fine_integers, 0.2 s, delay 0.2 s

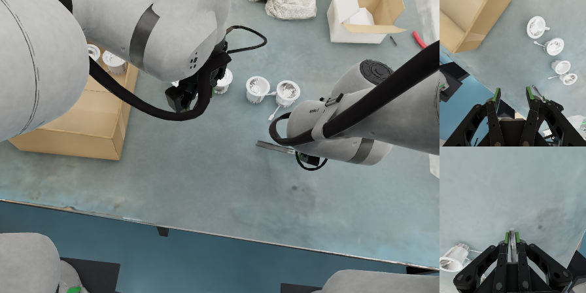R 391 -241 40, -1 9 -100, -99 13 2, 15. L 397 36 210, 0 -1 -100, 78 -63 0, 60. Camera 0 0 850, 42 -3 -91, 10 -99 8
39112,-24086,3998,-20352,23235,1118,1487,39693,3613,21038,28315,13456,-106,6001

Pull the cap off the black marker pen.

40335,-23619,2101,-20101,23131,1051,0,41411,-1673,18556,26924,15245,-1079,5366
